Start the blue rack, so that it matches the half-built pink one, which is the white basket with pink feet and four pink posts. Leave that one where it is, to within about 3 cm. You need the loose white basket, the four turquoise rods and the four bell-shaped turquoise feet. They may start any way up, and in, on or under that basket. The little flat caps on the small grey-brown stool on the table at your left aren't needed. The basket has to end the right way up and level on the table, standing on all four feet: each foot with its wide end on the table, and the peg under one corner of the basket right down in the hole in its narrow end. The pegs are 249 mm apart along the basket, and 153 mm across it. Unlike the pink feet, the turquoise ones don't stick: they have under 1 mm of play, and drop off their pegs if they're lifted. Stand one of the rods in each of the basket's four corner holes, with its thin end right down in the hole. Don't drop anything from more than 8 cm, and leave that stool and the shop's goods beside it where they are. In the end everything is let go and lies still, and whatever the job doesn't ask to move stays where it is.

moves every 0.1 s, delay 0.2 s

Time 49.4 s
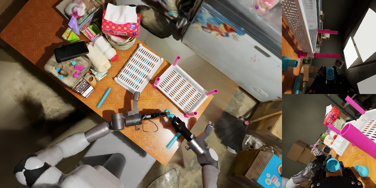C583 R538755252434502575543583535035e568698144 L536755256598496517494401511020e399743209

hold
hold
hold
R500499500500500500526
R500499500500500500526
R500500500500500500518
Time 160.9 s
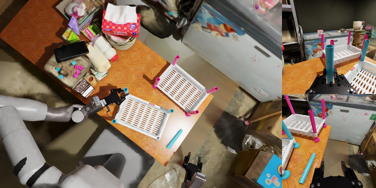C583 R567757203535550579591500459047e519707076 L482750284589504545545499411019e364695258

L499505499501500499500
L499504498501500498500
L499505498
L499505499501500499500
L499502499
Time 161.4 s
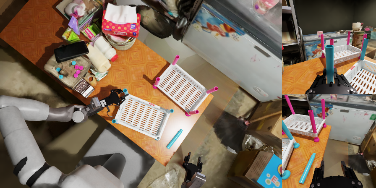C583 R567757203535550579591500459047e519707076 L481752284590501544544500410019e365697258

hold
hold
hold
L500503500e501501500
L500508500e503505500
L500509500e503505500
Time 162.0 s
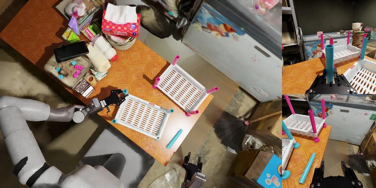C583 R567757203535550579591500459047e519707076 L481753284590500544544501410019e366698258

L500505500e501503500
hold
hold
hold
hold
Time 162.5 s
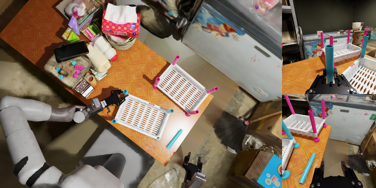C583 R567757203535550579591500459047e519707076 L481756284590500544544500410019e367700258

L500501500499500500508
L500503500
L500503500
L500504500
L500504499
L500504499
L500504499
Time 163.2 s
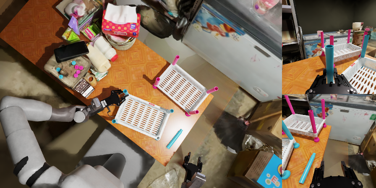C583 R567757203535550579591500459047e519707076 L481757284590500544544500410019e367700258

L500505500
L500504500
L500502499
hold
hold
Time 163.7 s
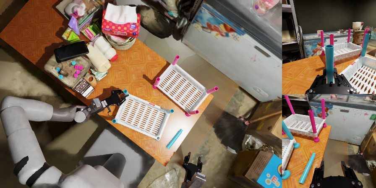C583 R567757203535550579591500459047e519707076 L481758284590500544544500410019e368701258

hold
L500503499
L500504499
L499505500
L499504500
L500502500
hold
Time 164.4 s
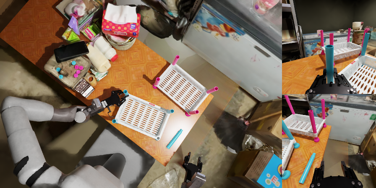C583 R567757203535550579591500459047e519707076 L481760284590500544544500410019e369702258

hold
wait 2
L500501500500500500528
L500502500500500500528
L500501500500500500518
hold
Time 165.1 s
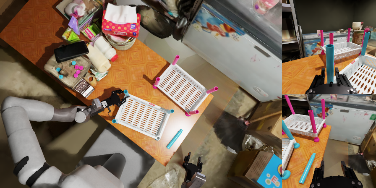C583 R567757203535550579591500459047e519707076 L481760284590500544544500410035e369702257

hold
hold
L492493496e494492500
L474478488501501500500e481473500
L461466483e472459497
L467470486499499500500e476464495
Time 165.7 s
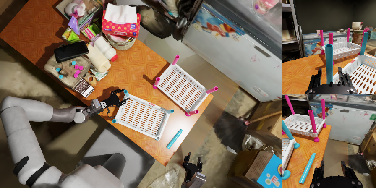C583 R567757203535550579591500459047e519707076 L479758282590500544544500410046e367700257

L485484494e489483497
L497494498
L500498501
hold
hold
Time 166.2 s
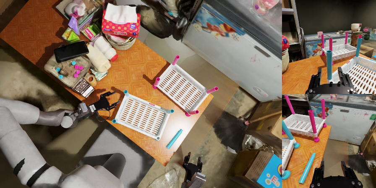C583 R567757203535550579591500459047e520706076 L469749277590500544544499410046e360689256

R499501501499496497495
R497503502497492494495
R496505503494488491500
R495505504493486490500
R495506504493485490500
R495506504493485489500
R496506504493485489500
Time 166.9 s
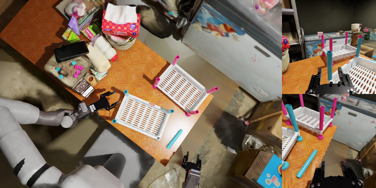C583 R565758205527552581596485478043e527702076 L469749278590500544544500410046e360689256

R495506504493485490500
R495505504493486489500
R495505504494485489500
R495505504494485490500
R497506504493486489500
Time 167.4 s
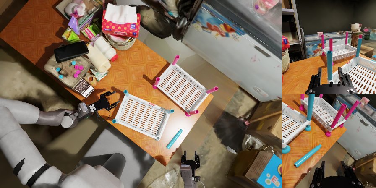C583 R562760207516558580593465507043e540694080 L469749278590500544544500410046e360689256

R495505505493485489500
R495504505493485490500
R496504505493485489500
R496504505493485489500
R496504505493485489500
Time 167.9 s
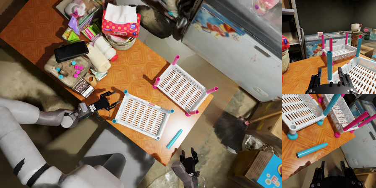C583 R560763209507565576579451535043e551686086 L469749278590500544544500410046e360689256

R497503505494485489500
R499501506495485489500
R498501508495486489500
R498502508495487489500
R497500509495487490500
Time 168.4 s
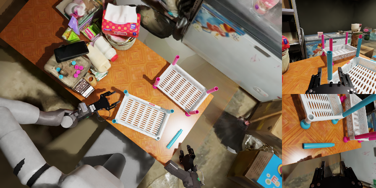C583 R557766211500574567554443562043e557684092 L469749278590500544544500410046e360689256

R497501508495486490500
R496501509495485490500
R496502508495486490500
R496501509495486490500
R496502508494486490500
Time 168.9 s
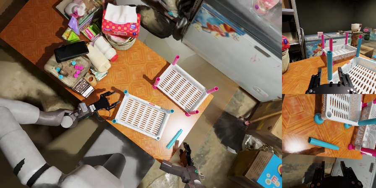C583 R555769213499581558524444579043e557694096 L469749278590500544544500410046e360689256

R496502508495486490500
R495502508495486490500
R495503507494486490500
R495502508495485490500
R495502508495485490500
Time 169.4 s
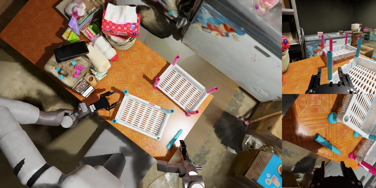C583 R553771215501588548491453588043e558702103 L469749278590500544544500410046e360689256

R495503507494486490500
R495503508494486490500e507504521
R495502508494485490500e508501521
R497502507494485489500
R495502508495486490500
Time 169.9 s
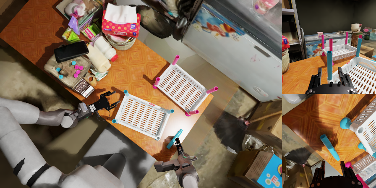C583 R550773217507592538460468586043e559707113 L469749278590500544544500410046e360689256

R494503507494485490500
R496502505497491494500e507496514
R496502505497492495500e508493514
R499502503495489491500
R497501505497491494500
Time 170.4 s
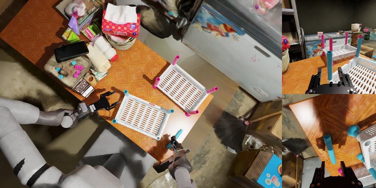C583 R548775220513594532437483576043e561708122 L469749278590500544544500410046e360689256

R495502505496491494500
R498503504494488491500e507494520
R495502505497491495500e508490517
R500499504499497497500
R502499501
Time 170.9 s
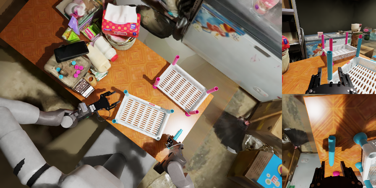C583 R547776221520594527423499564043e563708129 L469749278590500544544500410046e360689256

hold
hold
hold
R502512502e499502502
R506533505500501501500e497506506
R506538503e496507507
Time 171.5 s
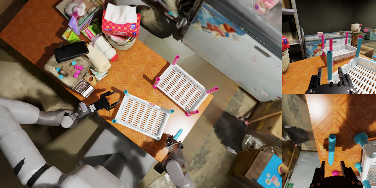C583 R547777222522594527422500563043e564706131 L469749278590500544544500410046e360689256

R503522499e498504505
R500506499
hold
hold
hold
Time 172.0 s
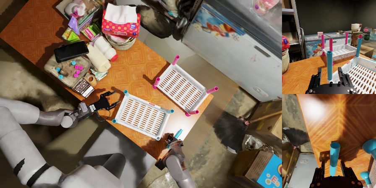C583 R549787223521594526423500563043e563708132 L469749278590500544544500410046e360689256

R499501500499500500494
R499501500499500500494
R499500500500500500488
R500500500500500500488
R500500500500500500488e503494503
R500500500500500500488e503494503
R502499500500500500488
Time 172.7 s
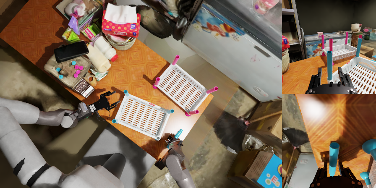C583 R549787223521594526423500563029e563708133 L469749278590500544544500410046e360689256

R501500500500500500488
R501500500500500500490
R500500500500500500494
R500500500500500500494
R500500500500500500494
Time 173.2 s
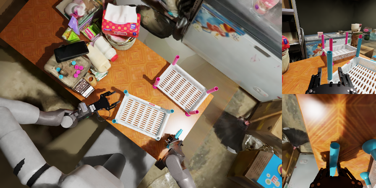C583 R549787223521594526422500563019e564707133 L469749278590500544544500410046e360689256

R500500500500500500504
R499488500499501501500
R499475500499502502500
R496472503499505508500
R493477503498508513500
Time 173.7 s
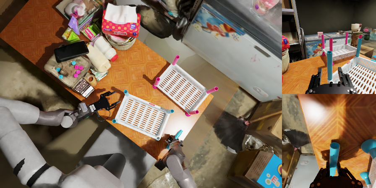C583 R548785222520595524423500564019e565705133 L469749278590500544544500410046e360689256

R494482503498509514500e509482505
R495485503497510515500e510480506
R498486502496510514500
R496487503497510514500
R494488502497510514500
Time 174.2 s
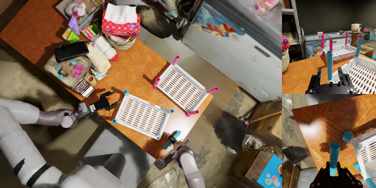C583 R543775222498599517436486575019e568699135 L469749278590500544544500410046e360689256

R494488501497510514500e506485502
R494488502497510514500e507482503
R497488501496510513500
R495488501496510515500
R494489501496510515500
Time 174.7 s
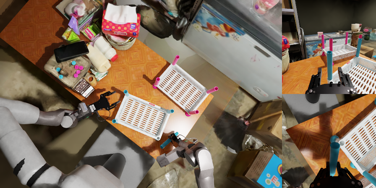C583 R538769223473595513456476587019e570694136 L469749278590500544544499410046e360689256

R494489501496510515500e503489500
R492490501496510515500e504487500
R496490500496509513500
R494489500497509514500
R493490500496510515500
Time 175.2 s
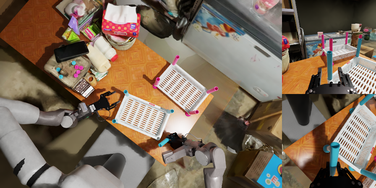C583 R533763223449585513480474594019e571691135 L469749278590500544544499410046e360689256

R493490500496510515500
R492490500496510515500e502494497
R492490500496510515500e502493496
R494491499496509514500
R493490500496509515500
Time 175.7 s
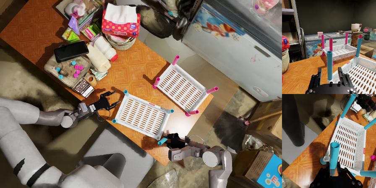C583 R528756223429568519505478597019e571690133 L469749278590500544544499410046e360689256

R492491499496510516500
R492491499496510515500
R492492499495510515500e500499493
R491492500496509516500e500499494
R494502499497506510500
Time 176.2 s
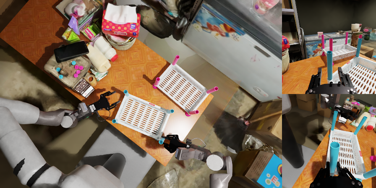C583 R524750224417548529528490596019e570691130 L469749278590500544544499410046e360689256

R497509498498503504500
R497509498499501503500
R497508500499501503500
R497508500499502503500
R497508500500502503500
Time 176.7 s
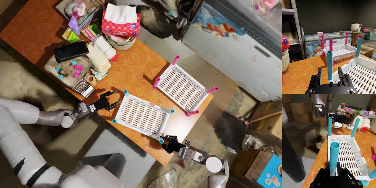C583 R522751224414537535537498593019e570692129 L469749278590500544544499410046e360689256

R497508499499501503500
R497505500
R498502500
hold
hold
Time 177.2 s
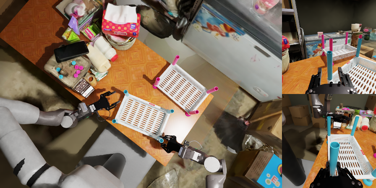C583 R522754224413534536539501592019e569694129 L469749278590500544544499410046e360689256

R498500500
R498500500
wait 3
R500502499e500501500
R500507498e499503501
R500508498501500501500e499504501
R500505499e499502501
R500502499
hold
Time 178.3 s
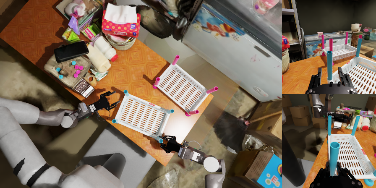C583 R521756223413533536539500592019e569695130 L469749278590500544544499410046e360689256

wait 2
R500501501500500500508
R500503501
R500504500
R500504500
R500504500
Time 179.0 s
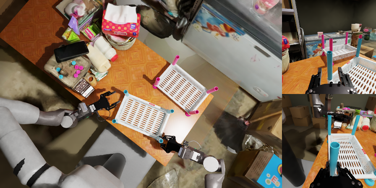C583 R521757223413533536539500592019e569696130 L469749278590500544544499410046e360689256

R500504500
R500505499
R500505499e502497504
R500504500e502496503
hold
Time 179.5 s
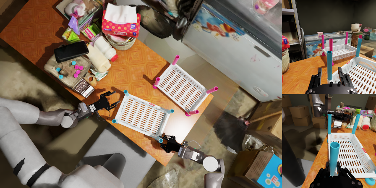C583 R521759223413533537539500592019e569696131 L469749278590500544544499410046e360689256

hold
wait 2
R500503500
R500506500
R499505500
R499502500
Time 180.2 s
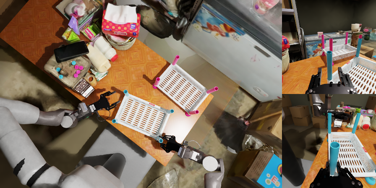C583 R521760223413533536539500592019e569696132 L469749278590500544544499410046e360689256

hold
hold
R500501499500500499529
R500501499500500499529
R500500499500500500519
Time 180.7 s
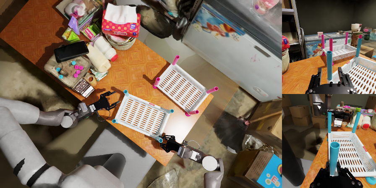C583 R521761224413533536539500592023e569696133 L469749278590500544544499410046e360689256

hold
hold
hold
R512487496e503490495
R532460487e507473484
R538452486e507469480
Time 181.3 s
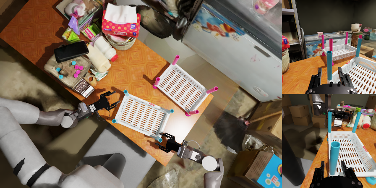C583 R522760223413533536538500592046e569695132 L469749278590500544544499410046e360689256

R523472495e504482489
R505493499
hold
hold
hold
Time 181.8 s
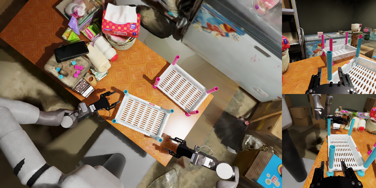C583 R532748219413533537539500592046e571687127 L469749278590500544544499410046e360689256

hold
hold
hold
hold
hold
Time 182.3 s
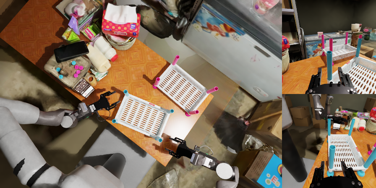C583 R532748219413533537539500592046e571687127 L469749278590500544544499410046e360689256

hold
hold
hold
hold
hold
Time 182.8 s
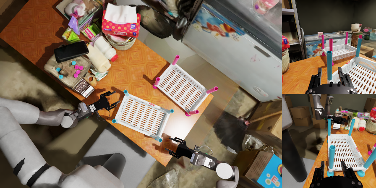C583 R532748219413533537539500592046e571687127 L469749278590500544544499410046e360689256

hold
hold
hold
hold
hold
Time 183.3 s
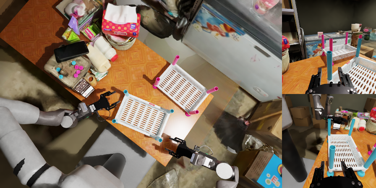C583 R532748219413533537539500592046e571687127 L469749278590500544544499410046e360689256

done
